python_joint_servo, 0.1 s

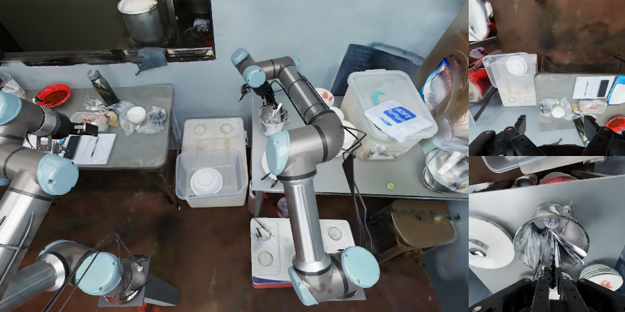R joints 104 -42 48 -80 -121 118, 720 -223 177, -9 -55 -83, 98 -17 1, 13. L joints 72 -125 112 -104 -81 -15, 382 461 424, 48 2 -88, 1 100 3, 88. Camera -133 -27 1054, 55 0 -84, -2 -100 -2
right.servo_j([1.812, -0.738, 0.831, -1.401, -2.108, 2.067])
right.gripper.move(0.013)
left.servo_j([1.262, -2.187, 1.951, -1.808, -1.408, -0.258])
left.gripper.move(0.088)

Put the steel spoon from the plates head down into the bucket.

right.servo_j([1.764, -0.801, 0.977, -1.566, -2.011, 1.978])
right.gripper.move(0.000)
